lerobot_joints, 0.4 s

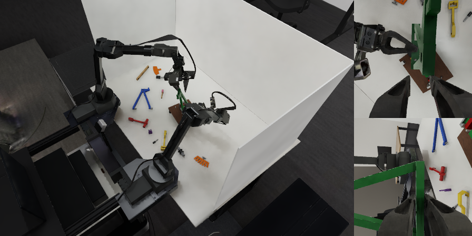R joints 0 29 18 61 97 -57, 307 -107 194, -45 87 -22, 18 -15 -97, 10. L joints -43 11 -13 -15 79 97, 307 -55 319, -1 -32 -95, -65 72 -24, 25. Camera -222 -696 1231, 36 46 -81, 79 -61 0
{"right_j1.pos": -0.3, "right_j2.pos": 29.1, "right_j3.pos": 17.9, "right_j4.pos": 60.9, "right_j5.pos": 96.8, "right_j6.pos": -57.2, "right_grip.pos": 14, "left_j1.pos": -43.4, "left_j2.pos": 11.1, "left_j3.pos": -13.1, "left_j4.pos": -14.5, "left_j5.pos": 79.3, "left_j6.pos": 97.4, "left_grip.pos": 37}

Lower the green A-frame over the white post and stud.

{"right_j1.pos": -0.3, "right_j2.pos": 29.1, "right_j3.pos": 17.9, "right_j4.pos": 60.9, "right_j5.pos": 96.8, "right_j6.pos": -57.3, "right_grip.pos": 0, "left_j1.pos": -44.2, "left_j2.pos": 12.2, "left_j3.pos": -9.9, "left_j4.pos": -14.5, "left_j5.pos": 74.8, "left_j6.pos": 97.2, "left_grip.pos": 36}
